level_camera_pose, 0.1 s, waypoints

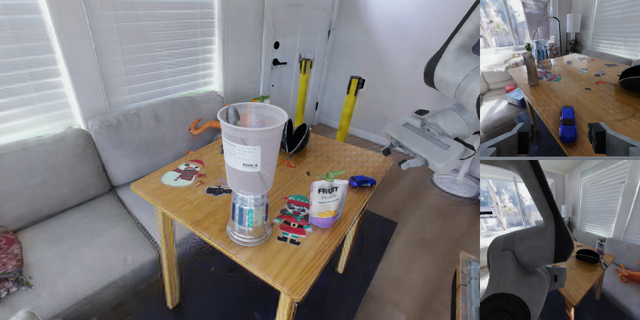R 394 346 595, -84 51 -17, -19 1 98, 53. Camera 431, 1 52 86, 100 -1 0
R598586399416551483481501598053

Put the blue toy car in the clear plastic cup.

R598592401415550485483500599054
